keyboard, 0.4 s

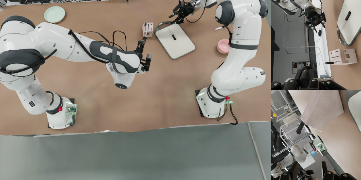R 264 903 871, -86 19 -48, 38 86 -34, 45. L 49 801 604, 36 16 92, -5 99 -15, 16. Camera 1078, 0 94 33, 100 0 0

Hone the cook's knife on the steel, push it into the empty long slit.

R> d42 f3 w7 i9 q6 x1 L> x16
